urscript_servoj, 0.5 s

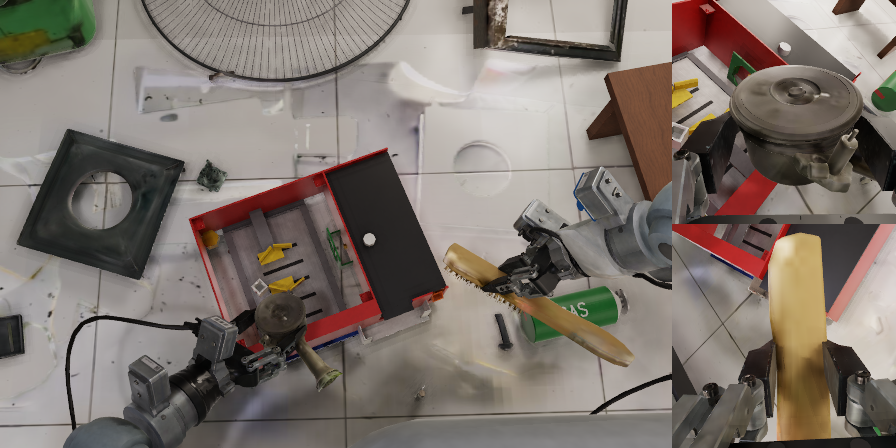R joints -13 21 -56 107 64 -37 -24, 315 -153 234, -2 54 -84, 76 -54 -36, 29. L joints 100 -36 -7 -108 -48 -7 10, 273 134 196, 62 -62 -48, -49 -78 38, 68. Camera 105 62 1183, 30 -1 -96, -2 -100 0
servoj([-0.2279, 0.3625, -0.9839, 1.8742, 1.1140, -0.6525, -0.4204]) # right
rq_move(183) # right
servoj([1.7440, -0.6306, -0.1164, -1.8894, -0.8341, -0.1139, 0.1697]) # left
rq_move(83) # left

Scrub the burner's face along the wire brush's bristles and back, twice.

servoj([-0.0781, 0.5128, -1.0788, 1.8306, 1.4225, -0.7254, -0.2261]) # right
rq_move(255) # right
servoj([1.5529, -0.7396, 0.0061, -1.9547, -0.6837, 0.1236, 0.0641]) # left
rq_move(187) # left
